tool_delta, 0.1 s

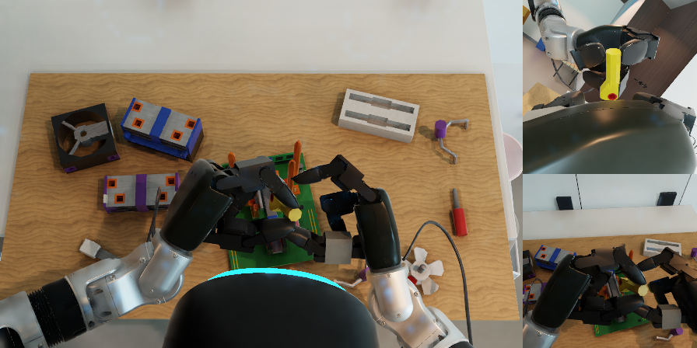R 30 682 249, -98 -18 11, 20 -60 78, 48, tips -31 54 137, -32 110 128, -56 40 57. L 24 644 225, 98 17 -8, 18 -65 74, 12, tips -1 74 129, 3 92 132, 43 42 57. Camera 859, -1 92 38, 100 1 0

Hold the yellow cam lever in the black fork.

R501500506500500500506i500499500 L500500500500500500488t500500500i500500500
